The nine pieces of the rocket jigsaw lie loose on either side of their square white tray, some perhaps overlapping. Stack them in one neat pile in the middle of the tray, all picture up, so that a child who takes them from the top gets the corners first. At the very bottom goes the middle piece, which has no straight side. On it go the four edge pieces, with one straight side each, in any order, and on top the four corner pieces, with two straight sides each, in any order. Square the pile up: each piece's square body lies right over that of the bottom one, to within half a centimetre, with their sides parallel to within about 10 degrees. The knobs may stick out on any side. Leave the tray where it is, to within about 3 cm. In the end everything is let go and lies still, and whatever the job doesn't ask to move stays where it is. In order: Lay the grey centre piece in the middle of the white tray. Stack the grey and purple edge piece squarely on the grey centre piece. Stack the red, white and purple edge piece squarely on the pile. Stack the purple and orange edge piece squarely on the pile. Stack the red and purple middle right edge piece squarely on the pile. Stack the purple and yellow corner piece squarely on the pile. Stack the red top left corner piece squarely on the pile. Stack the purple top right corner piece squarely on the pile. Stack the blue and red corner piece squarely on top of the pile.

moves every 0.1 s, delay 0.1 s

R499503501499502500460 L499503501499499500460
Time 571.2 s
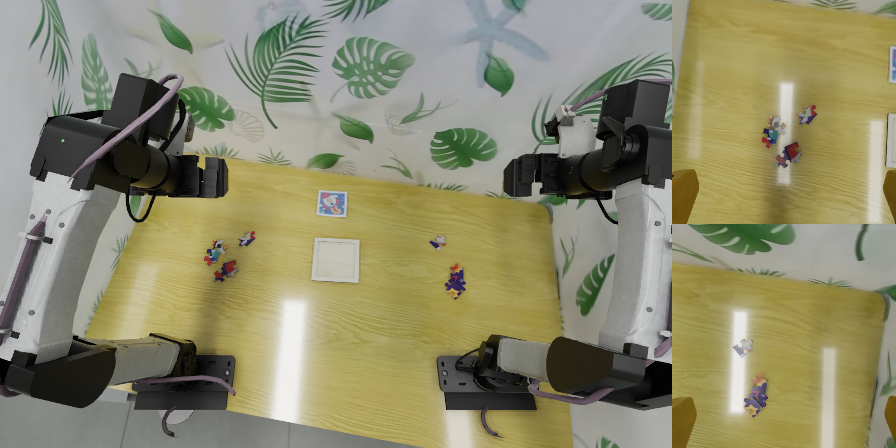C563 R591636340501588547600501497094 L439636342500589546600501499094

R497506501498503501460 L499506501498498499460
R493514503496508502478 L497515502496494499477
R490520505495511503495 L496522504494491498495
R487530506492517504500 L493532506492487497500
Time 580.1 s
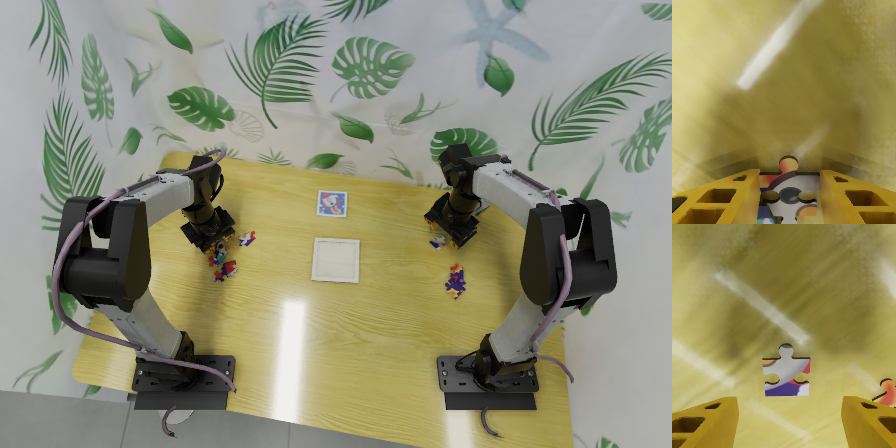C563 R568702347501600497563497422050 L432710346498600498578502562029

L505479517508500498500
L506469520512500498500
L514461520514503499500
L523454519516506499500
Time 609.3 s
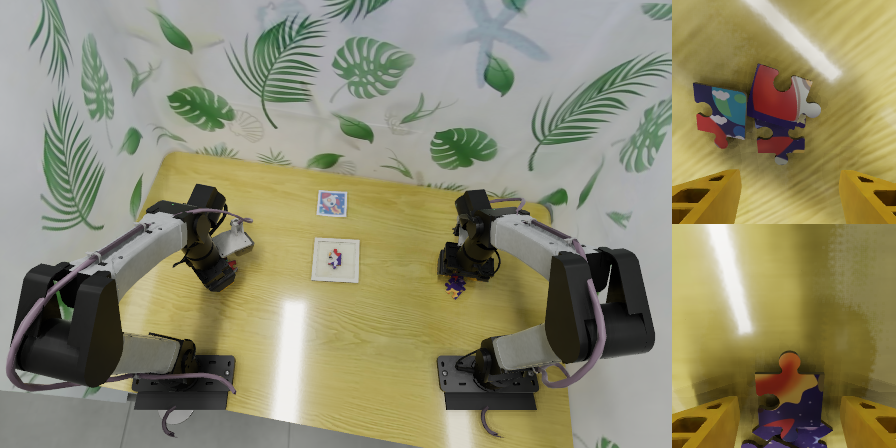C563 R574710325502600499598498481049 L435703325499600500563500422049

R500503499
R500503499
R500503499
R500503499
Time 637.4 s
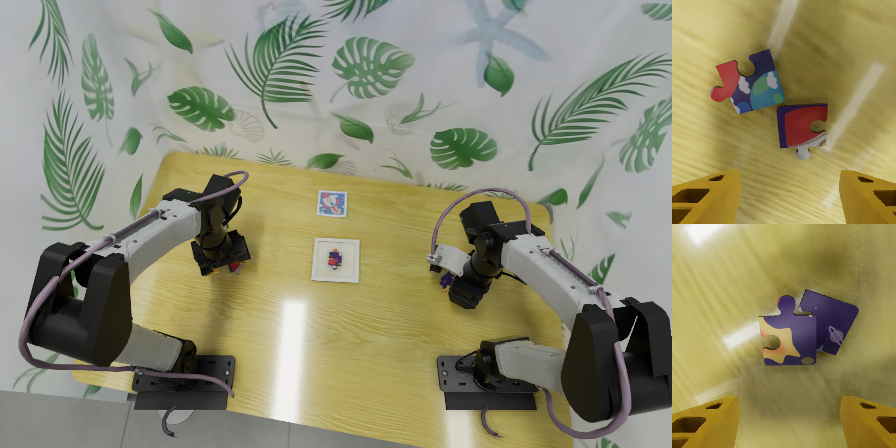C563 R573703314501600500553499585049 L442703329500600499594500535049

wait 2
R500503500500498500500
R501506499500496500500
R502511498500496500500
R502515497499496499500
R501519493498497499500
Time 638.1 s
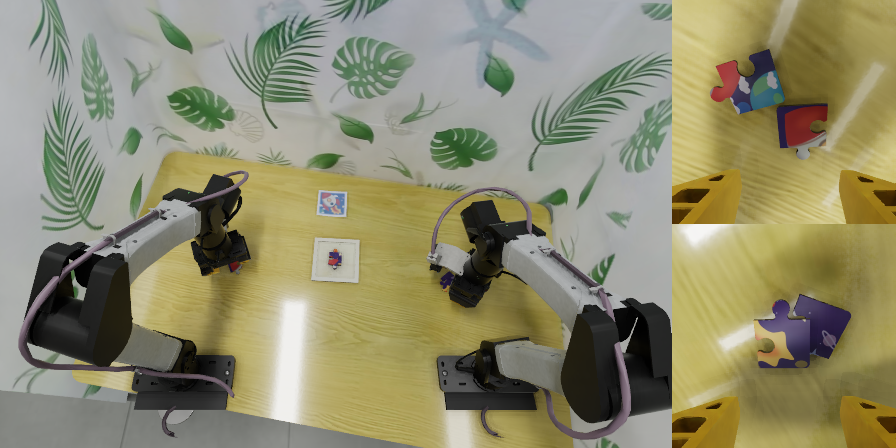C563 R572703316501600504551496586049 L442703329500600499594500535049

R501521489496498499500
R502520488495499499500
R502518489495499499500
R502516489495499499500
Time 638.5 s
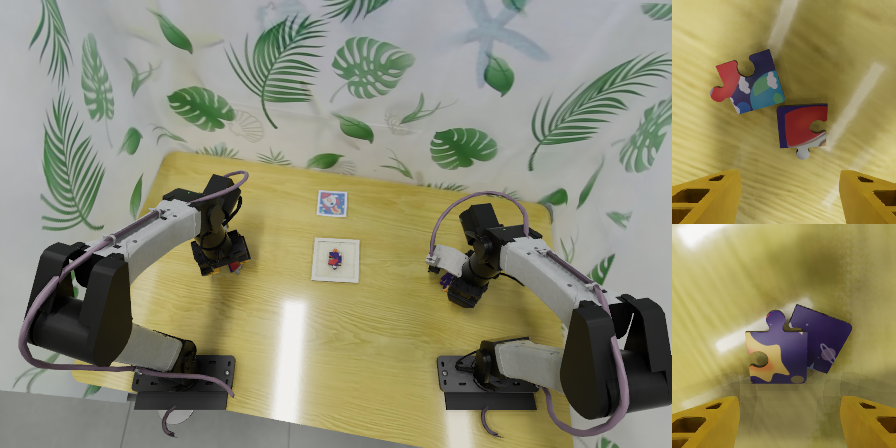C563 R572707316501600504550496587049 L442703329500600499594500535049

R502515489495500499500
R502513489496500499500
R501512489496500499500
R500511491496500499500
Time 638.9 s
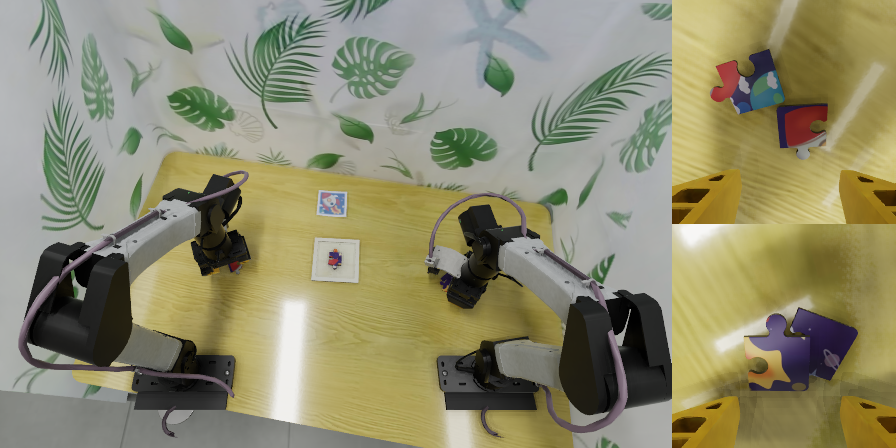C563 R572708316501600503549497587049 L442703329500600499594500535049

R498511493496500499500
R496511494496500499500
R495510495496500499500
R494508496497501499500
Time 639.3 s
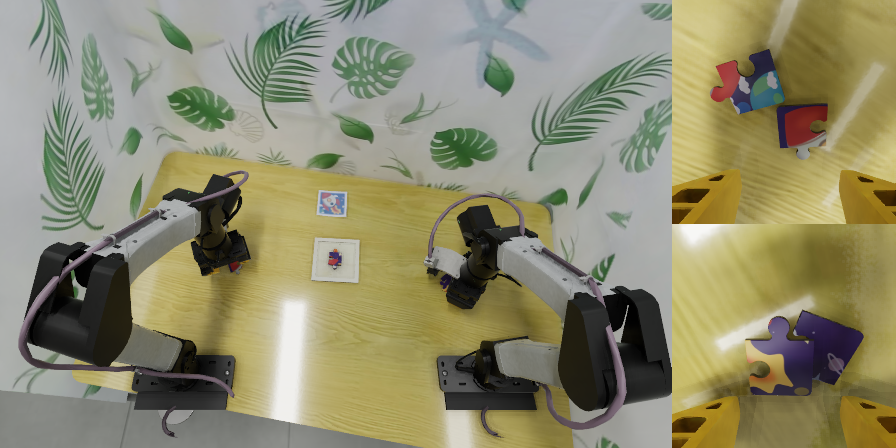C563 R572708315501600502549498587049 L442703329500600499594500535049

R494507498
R493506500
R493505502
R495505502
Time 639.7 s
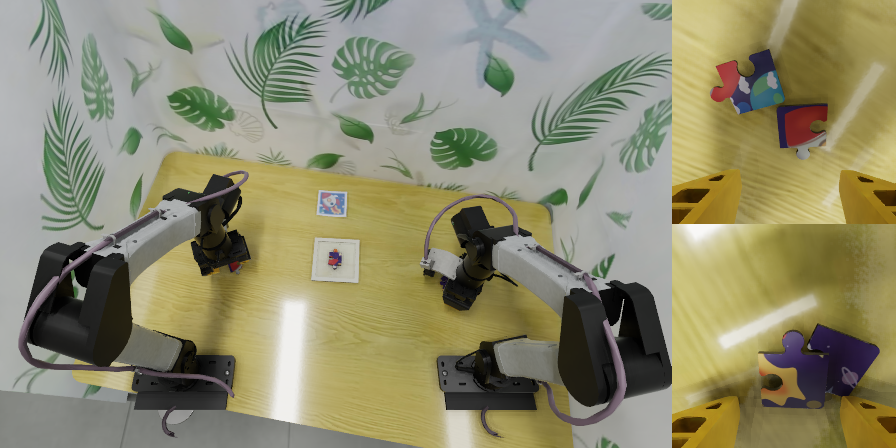C563 R570709315501600500549499587049 L442703329500600499594500535049

R497504502
R498505501
R498505501
R498505501
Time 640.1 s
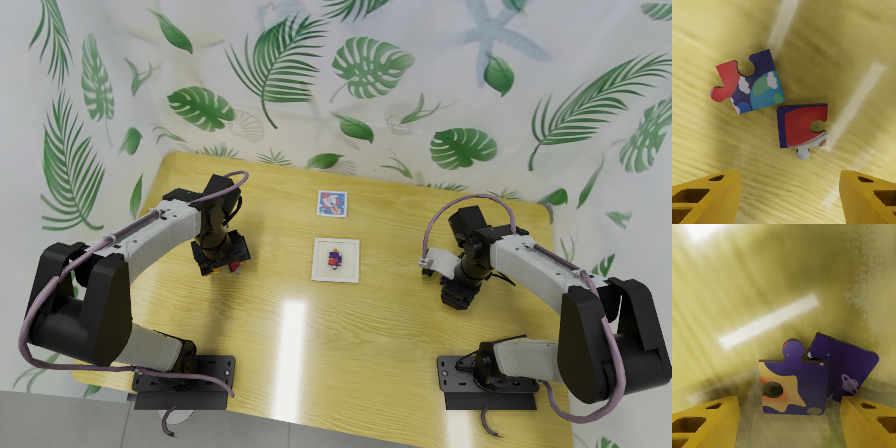C563 R570709315501600501549499587049 L442703329500600499594500535049

R498504500
R498504500
R499504500
R500504499
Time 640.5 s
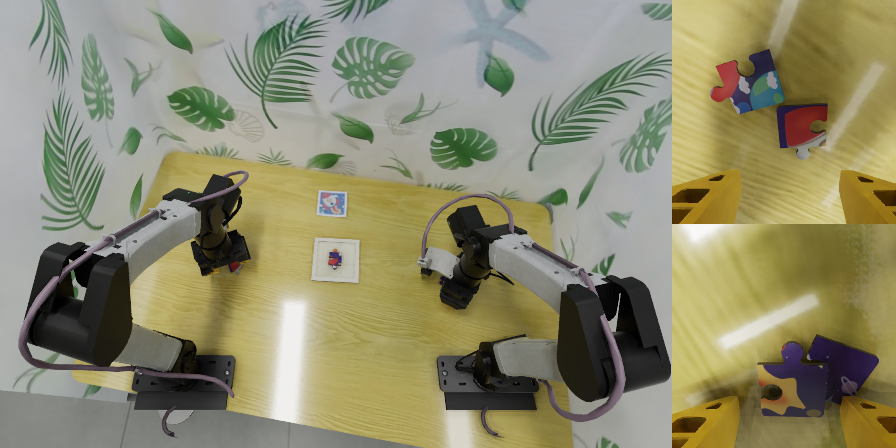C563 R569710316502600501550499587049 L442703329500600499594500535049

R500504498
R500504498
R500504498
R500503497
R500503497
R500503498
R500503497
R500503497
R500503498499499500474
R500503497499499500474
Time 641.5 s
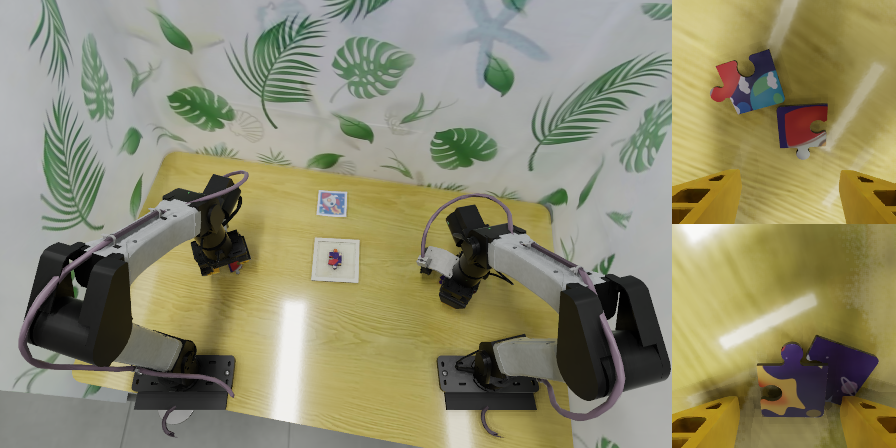C563 R569710316502600502550498586043 L442703329500600499594500535049

R500504494497499501488
R500504493497499501495
R500503493497499501495
R500503494497499501495
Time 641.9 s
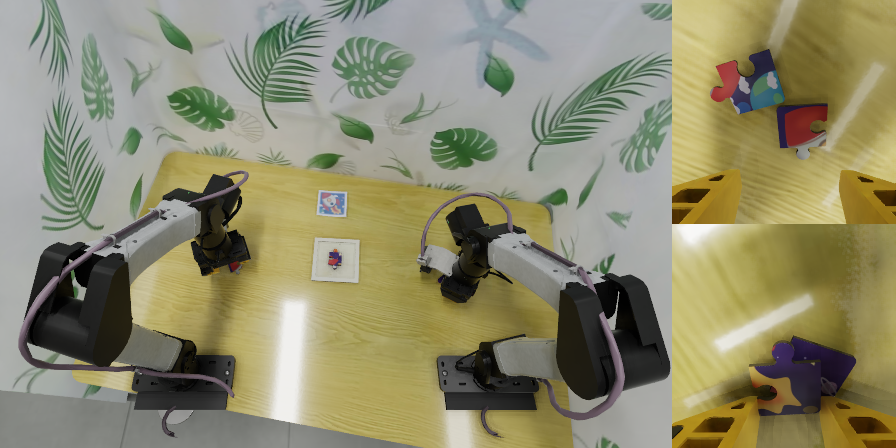C563 R569710317502600503550497586029 L442703329500600499594500535049

R499498498501499501505
R498492502506500502500
R497477504509500503500
R496464506511501503500
R487454509509506503500
R477448515508511503500
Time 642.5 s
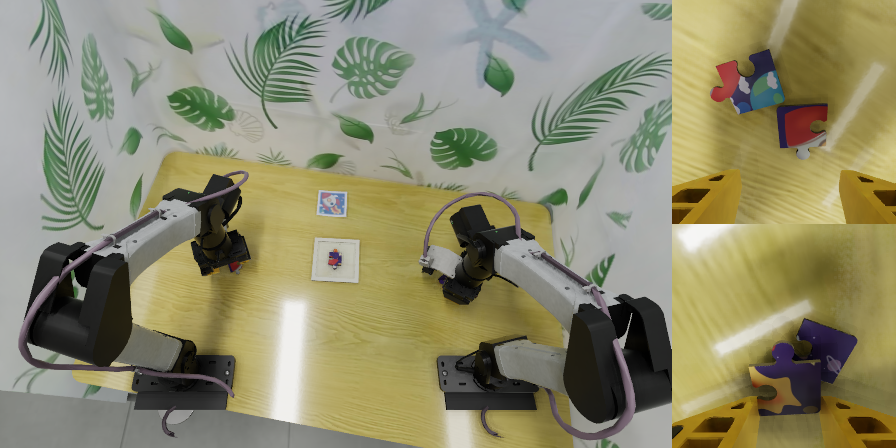C563 R568704315500600505550495587029 L442703329500600499594500535049

R462455520506520504500
R452463521504527505500
R442474522501536505500
R436481521498542504500
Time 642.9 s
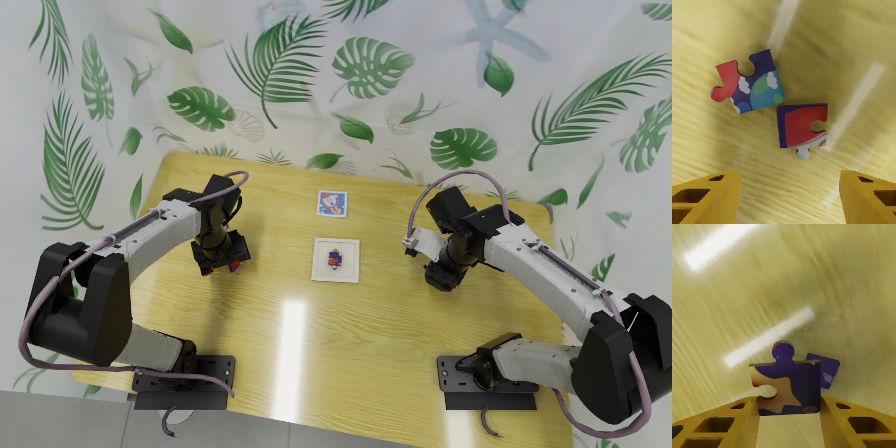C563 R555692320498600507560495580029 L442703329500600499594500535049

R430485523497547503500
R427487523497551502500
R428490524498551501500
R430493524499551500500
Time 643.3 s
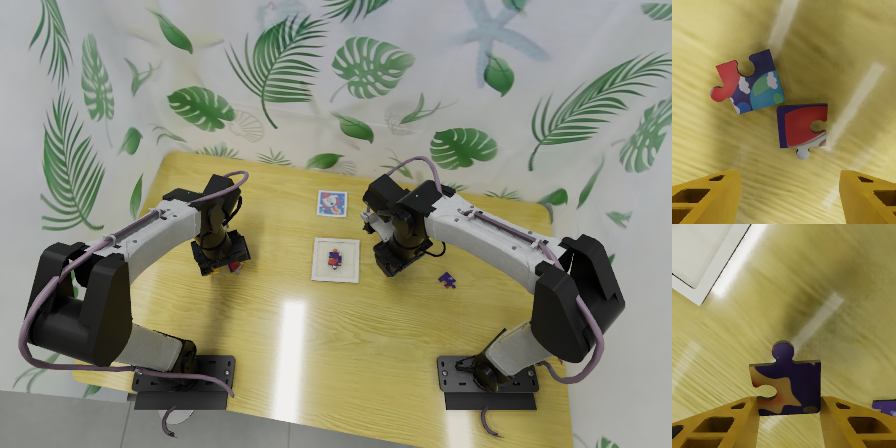C563 R531690326500600501585500553029 L442703329500600499594500535049

R437497523500547500500
R442501521501543499500
R455505517501536499500
R463508515502529499500
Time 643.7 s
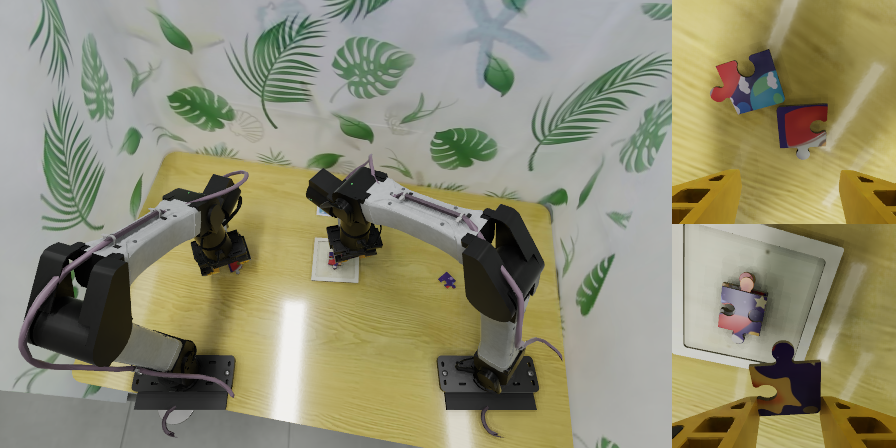C563 R509693331502600497599498515029 L442703329500600499594500535049

R479507511503521499500
R488504509503514500500
R494503508504509501500
R495504509504505501500
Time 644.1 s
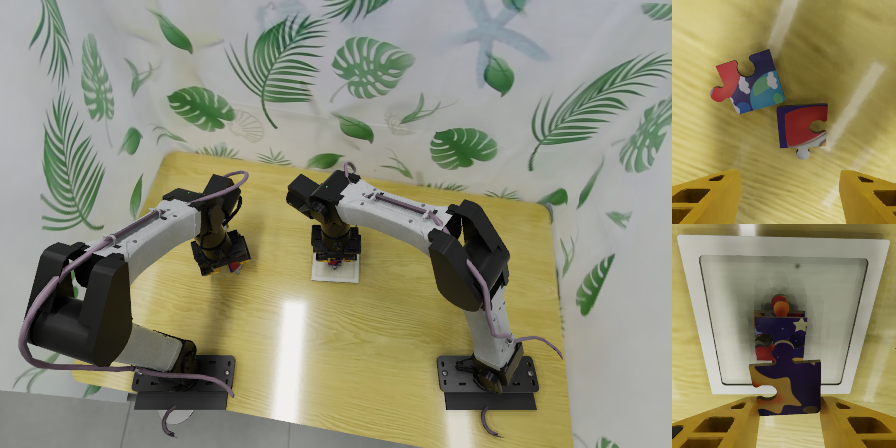C563 R503698332504600495600496496029 L442703329500600499594500535049

R497507508504503501500
R500510505503502500500
R503511503502502499500
R504511502501502498500
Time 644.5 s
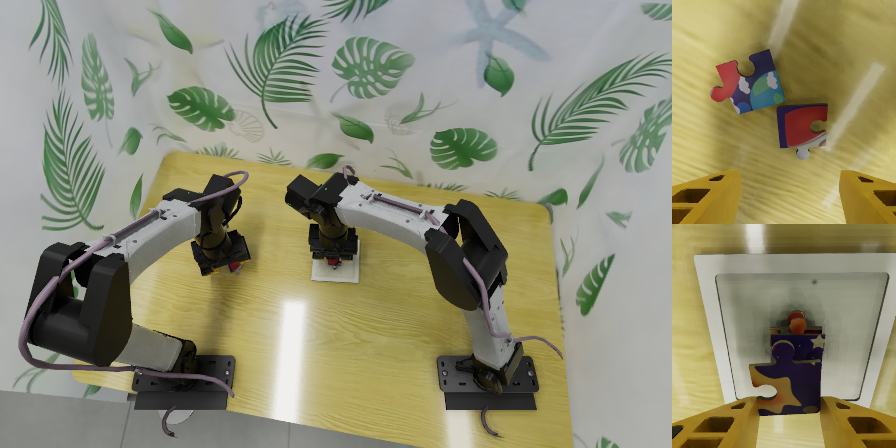C563 R501701333501600497600499493029 L442703329500600499594500535049

R504509502
R503507503
R503505503502501498500
R503505503502501499500
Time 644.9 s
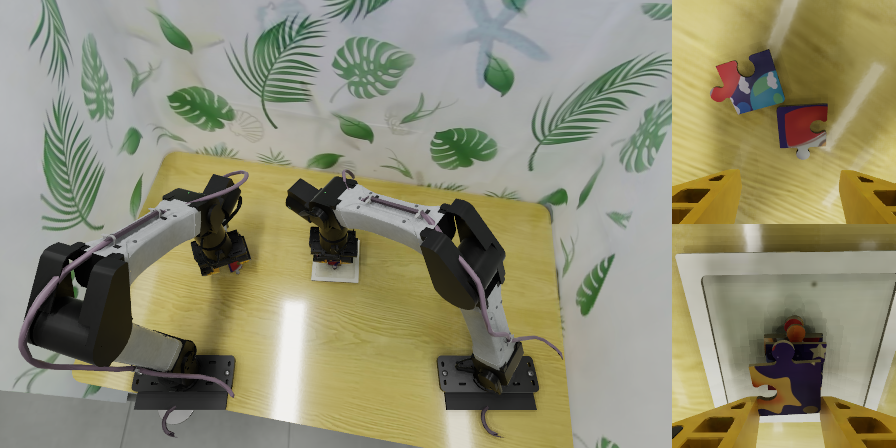C563 R501703333502600496600498493029 L442703329500600499594500535049

R503503503502501499500
R504502503
R503500503502501499500
R503500503502501498500
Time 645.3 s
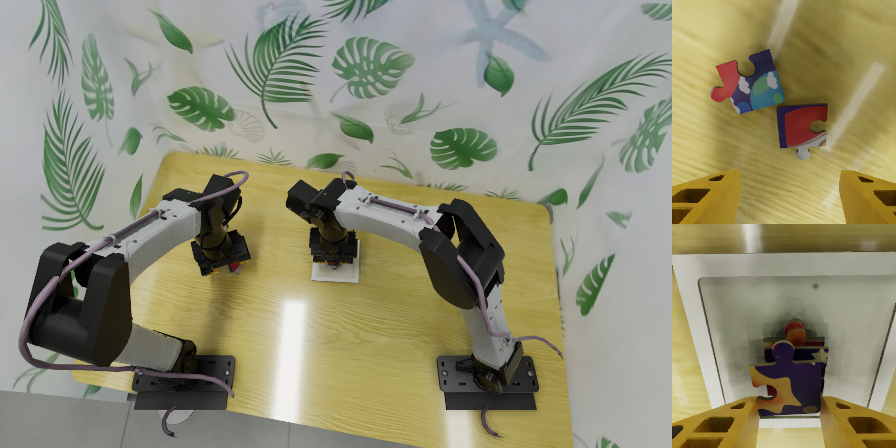C563 R501704333502600496600498493029 L442703329500600499594500535049

R503500503502501499500
R503500504503501499500
R503500503
R503499503
R502498503
R501497503
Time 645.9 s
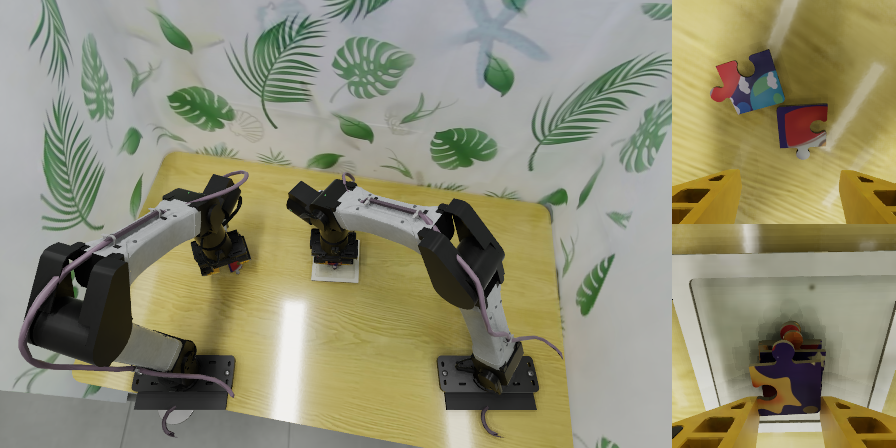C563 R502705333503600497600497493029 L442703329500600499594500535049

R501497502
R500497502
R500497501
R499497501
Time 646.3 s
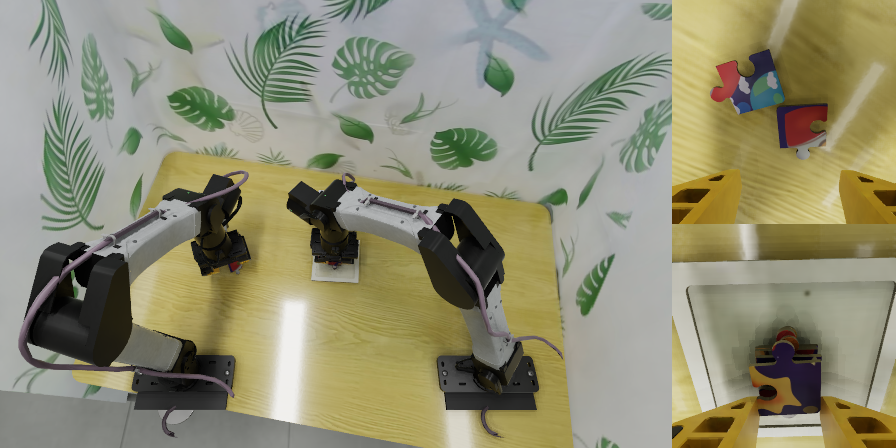C563 R502705333503600498600496492029 L442703329500600499594500535049

R499497500
R499497500500505501500
R499497499500510501500
R499498499500509501500
R499498499500506501500
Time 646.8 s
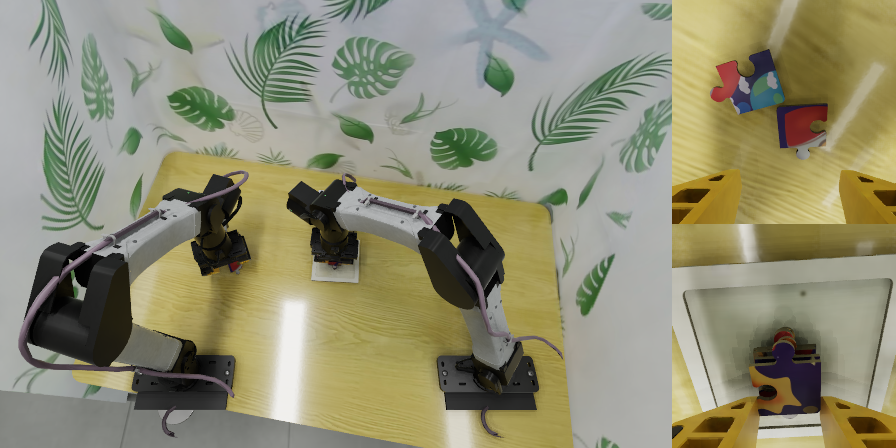C563 R502705333504600498599496487029 L442703329500600499594500535049

R499497499500503501500
R499497499
R499497499
R499497499
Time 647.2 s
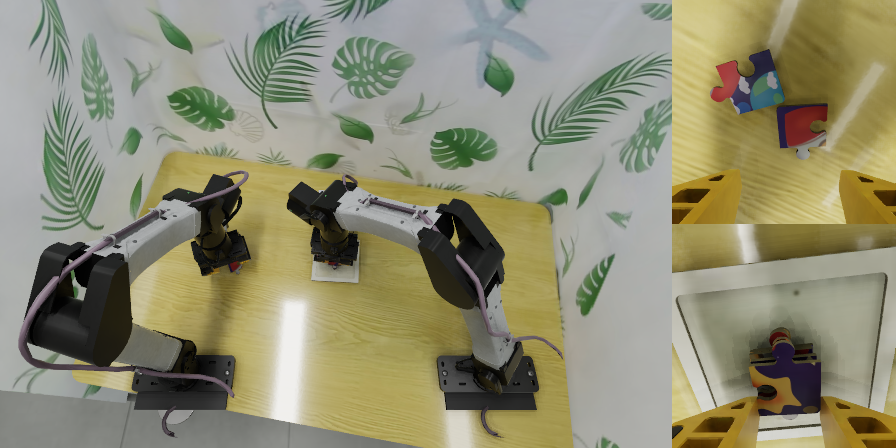C563 R503705333504600498599496484029 L442703329500600499594500535049

R498497500
R498497500
R499499500
R498499500
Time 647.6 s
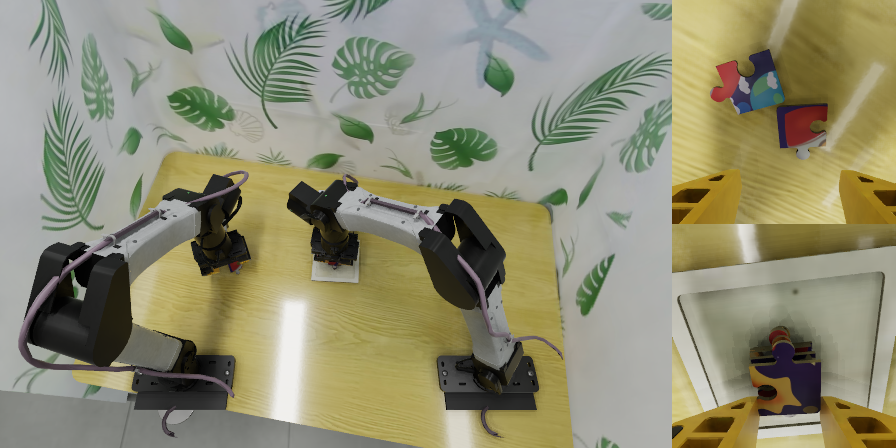C563 R503705333503600498599497483029 L442703329500600499594500535049

R499499499
R499499500
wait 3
R499500500500500500516
R499500500500500500516
R499500500500500500509
hold
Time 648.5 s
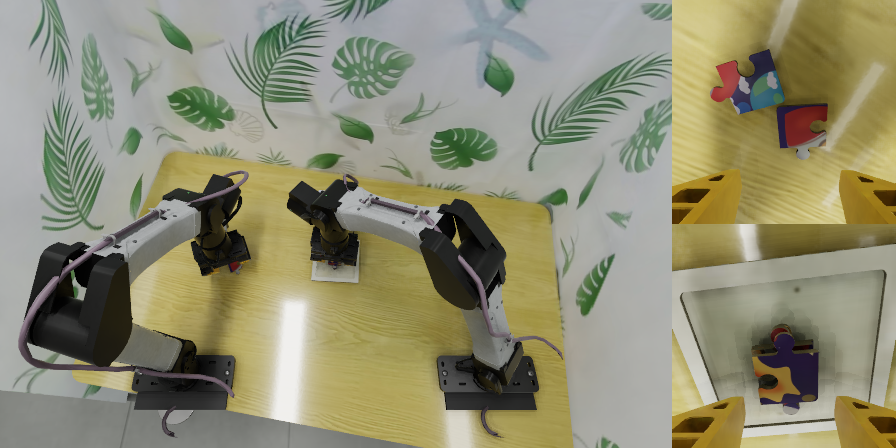C563 R502705333503600498599497483044 L442703329500600499594500535049

hold
hold
R499495501501500501506 L502501501500499500500
R498491502502500502506 L503502502500498500500
R498478503504500504500 L504505504500497500500
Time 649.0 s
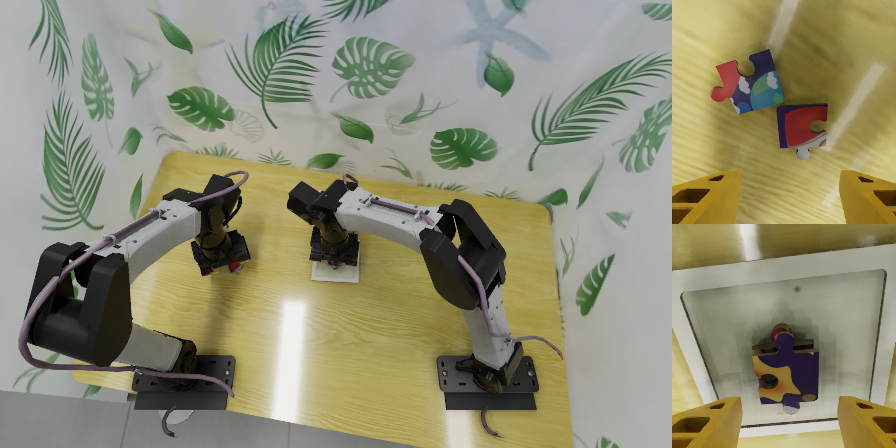C563 R502705333503600498599497483048 L442703329500600500593500536049

R498467504506499506500 L505508505499496500500
R508458502507496507500 L505511503499496501500
R518457500507492506500 L504514502498497501500
R538468493504486501500 L503514500
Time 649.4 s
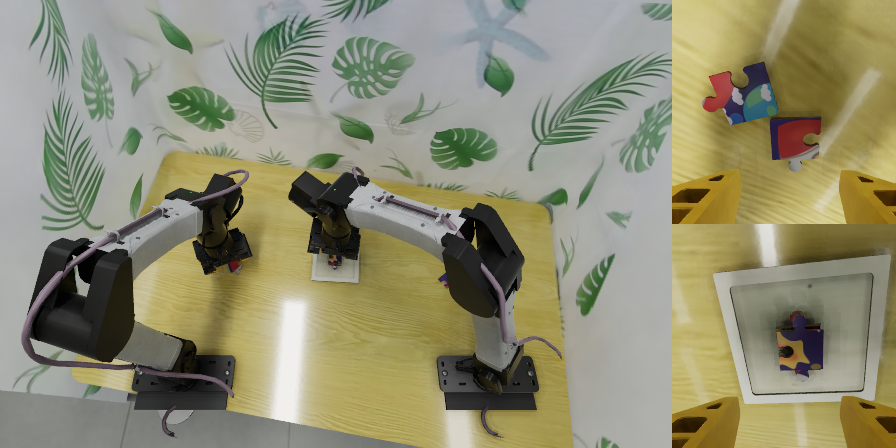C563 R501693334494600505599507485049 L443704331500600501592499539049

R554482489501482496500 L502516496497500501500
R568496487499477492500 L501517494497500501500
R574501486499472492500 L500518491496500502500
R579506484499468492500 L500517491495500502500
